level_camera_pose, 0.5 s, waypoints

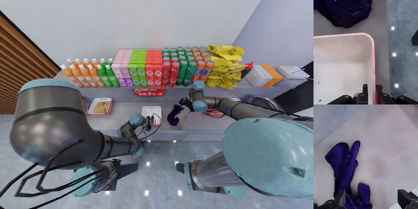R 264 710 399, 0 100 -1, 77 0 -64, 87. L -56 805 288, 26 94 21, 0 22 -98, 16. Camera 877, 0 84 54, 100 0 0
R566678350500600499577500436087 L486701322526594521500522402016

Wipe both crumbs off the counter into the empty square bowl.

R566677350500600499577500436088 L482690320526594521500522402035
